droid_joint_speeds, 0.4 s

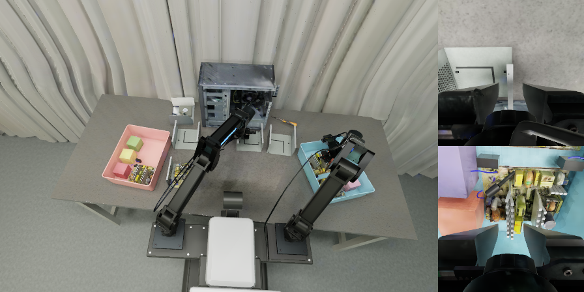R joints -36 132 91 -38 -12 -53, 397 -493 88, 27 8 -96, -31 95 -1, 34. L joints -32 160 148 -66 -5 -30, 490 -35 106, 21 -1 -98, 2 100 -1, 33. Camera -188 37 1146, 51 2 -86, 4 -100 0

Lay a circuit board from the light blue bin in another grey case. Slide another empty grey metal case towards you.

[0.00, 0.22, -0.08, 0.29, 0.00, 0.00, 0.59, 0.00, 0.13, -0.20, 0.30, 0.01, 0.00, 0.59]
